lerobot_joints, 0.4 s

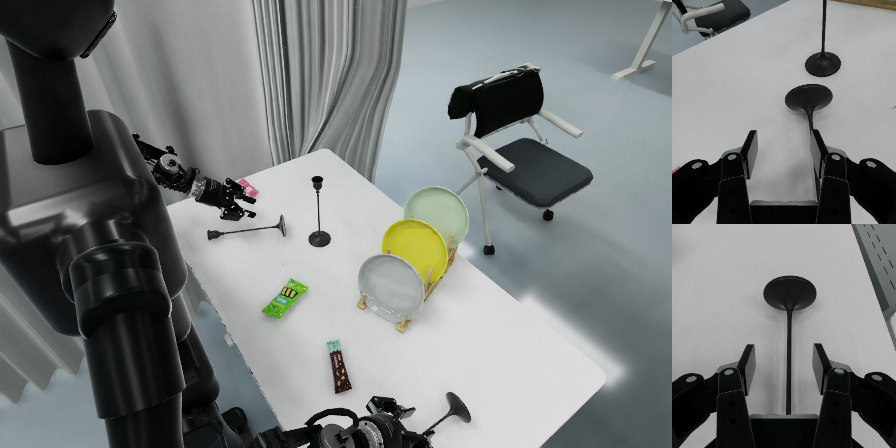R joints -11 -33 74 77 45 -6 0, 348 -427 81, 78 -3 -62, -1 -100 4, 50. L joints 7 46 -59 -90 -38 0 -2, 351 314 92, 76 -28 -59, -46 -87 -18, 51. Camera 41 -600 901, 41 61 -68, 83 -56 0
{"right_j1.pos": -11.4, "right_j2.pos": -32.7, "right_j3.pos": 74.3, "right_j4.pos": 77.4, "right_j5.pos": 45.3, "right_j6.pos": -6.1, "right_j7.pos": -0.4, "right_grip.pos": 57, "left_j1.pos": 7.3, "left_j2.pos": 46.4, "left_j3.pos": -58.6, "left_j4.pos": -89.7, "left_j5.pos": -37.6, "left_j6.pos": -0.1, "left_j7.pos": -2.2, "left_grip.pos": 58}

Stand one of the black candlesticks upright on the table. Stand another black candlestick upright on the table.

{"right_j1.pos": -13.4, "right_j2.pos": -33.4, "right_j3.pos": 75.5, "right_j4.pos": 77.0, "right_j5.pos": 48.0, "right_j6.pos": -6.8, "right_j7.pos": -2.3, "right_grip.pos": 56, "left_j1.pos": 10.0, "left_j2.pos": 47.9, "left_j3.pos": -59.2, "left_j4.pos": -89.6, "left_j5.pos": -42.1, "left_j6.pos": -0.7, "left_j7.pos": 1.7, "left_grip.pos": 56}
